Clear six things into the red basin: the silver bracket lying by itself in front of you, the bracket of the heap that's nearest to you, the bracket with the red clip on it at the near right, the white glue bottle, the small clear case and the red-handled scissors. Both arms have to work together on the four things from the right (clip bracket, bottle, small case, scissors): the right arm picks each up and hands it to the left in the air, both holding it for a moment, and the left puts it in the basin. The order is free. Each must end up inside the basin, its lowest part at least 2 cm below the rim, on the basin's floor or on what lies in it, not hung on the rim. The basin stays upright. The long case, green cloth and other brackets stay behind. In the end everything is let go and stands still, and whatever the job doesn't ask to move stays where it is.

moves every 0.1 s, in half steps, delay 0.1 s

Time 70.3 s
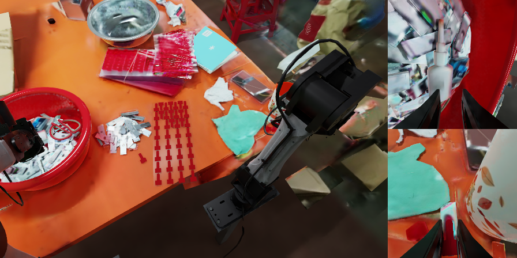C557 R568676375452568556577502564020 L378658350464572559461431561029

R502502499501502498482
R504498499 L504492493
R504494499 L507484487
R505490497 L514462477
R507484496 L518436470
R511478488 L525400475505508503500
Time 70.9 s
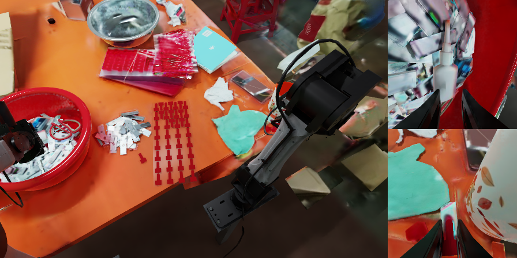C557 R568676375452568556577502564020 L379657348465574557461433563029

R515474481 L531382485505516503500
R512462476 L549402496505534505500
R513450474 L566436499502550507500
R509418465 L583470497498562506500
R509388459 L590482503500568506500
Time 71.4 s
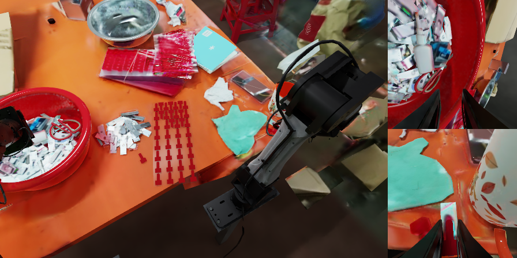C557 R569675371453571553577504563020 L385639347471570566470428563029

R466368462513492507490 L592482505502570507500
R420364467516482517490 L596476506506572508500
R362386475517472529490 L597474507508574510500
R330404485519468538490 L599468507510576511500
R312418491520468544490 L599464509512576511500
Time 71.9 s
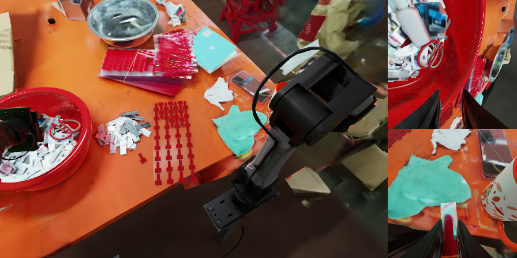C557 R561660364447570548570504571020 L398638348497570572496428570029

R316420494521470547490 L596456510514576510500
R325416498523474545490 L596458510514576510500
R328414501525476546490 L596468506512576509500
R330414502523478547490 L598478505509576506500
R334416504520480551490 L597484502507576506500
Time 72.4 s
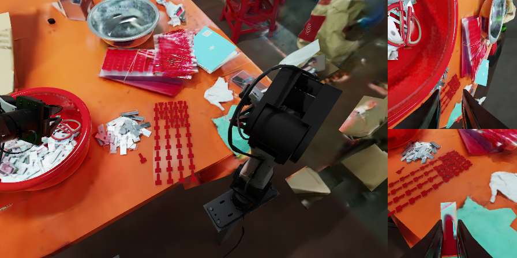C557 R529653360425557533547512587019 L411632351521566572524425561029

R338416510519482553490 L597482500509576506500
R341416515517482554490 L596480498509574506500
R341410517517482554490 L597480494509574504500
R342404521517478556490 L595480493509574504500
R340398521514476557490 L593482491507572504500
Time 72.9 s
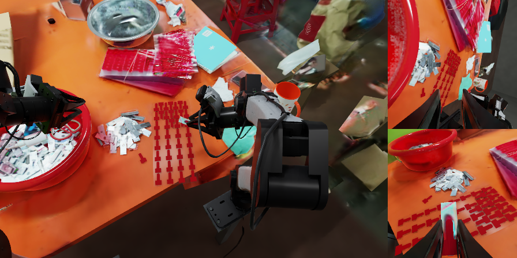C557 R496649356411541518525512596019 L426628354547565560549424543029

R330392518518470558490 L590484488507570504500
R336392511519468554490 L579488483506560502500
R346394506522470549490 L565490480504552499500
R373396504525476546490 L555492479502542499500
R405394507526482542490 L548492481502538499500
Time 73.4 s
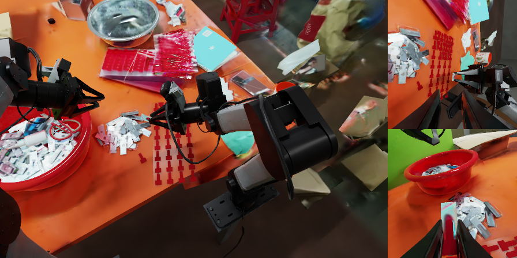C557 R465646355402522500504519598019 L439625356564565541564426518029

R450394518528492536490 L539494483501528496500
R476406514525494529490 L531496483501520496500
R491428504521494522490 L523498483502512494500
R494442498516492517490 L520496487502510494500
R495450497515492514490 L519496489502508494500
